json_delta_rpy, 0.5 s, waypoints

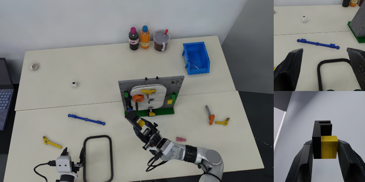R 273 13 380, 39 49 78, 72 -69 8, 30. L 251 278 179, 94 -8 -33, -8 -100 1, 61. Camera 79 22 1017, 44 -2 -90, -8 -100 -2

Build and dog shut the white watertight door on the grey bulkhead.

{"right": {"position": {"x": 54.9, "y": -43.1, "z": 16.9}, "rotation": {"roll": 25.1, "pitch": 19.1, "yaw": -0.3}, "grip": 0.21}, "left": {"position": {"x": -0.5, "y": 0.1, "z": -0.7}, "rotation": {"roll": 0.1, "pitch": 0.2, "yaw": 0.0}, "grip": 0.75}}
